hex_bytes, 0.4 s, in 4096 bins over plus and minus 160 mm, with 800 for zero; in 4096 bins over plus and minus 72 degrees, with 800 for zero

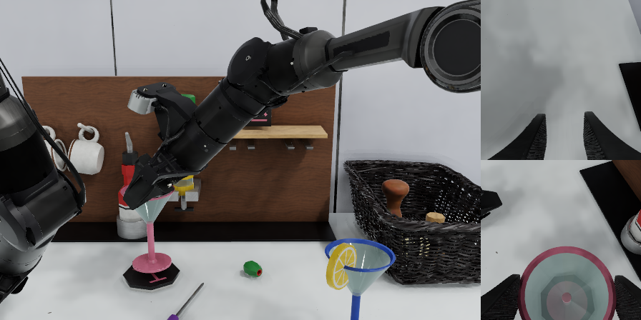R -122 220 620, -66 71 25, 36 0 93, 71. L -294 299 553, -49 61 63, 24 -59 77, 27. Camera 355, 0 28 96, 100 0 0

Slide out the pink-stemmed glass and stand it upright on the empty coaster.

7BA806849800800800679800800800800800800BA3
